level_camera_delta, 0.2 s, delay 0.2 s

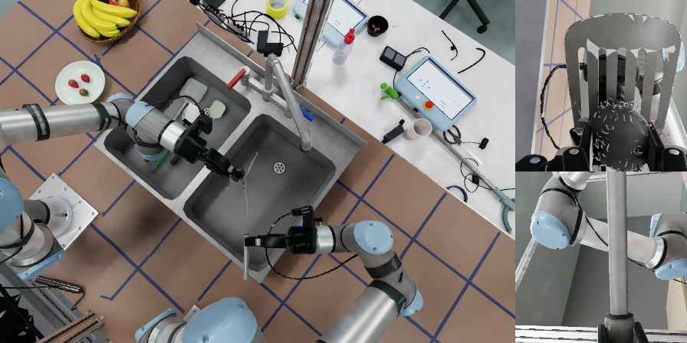R -26 683 -63, -98 -19 -1, -19 98 -3, 20. L -61 682 111, 85 15 -51, 19 -98 3, 39. Camera 976, -1 98 18, 100 1 0

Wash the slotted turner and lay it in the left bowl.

R500500500500500500480 L496497466500501500461
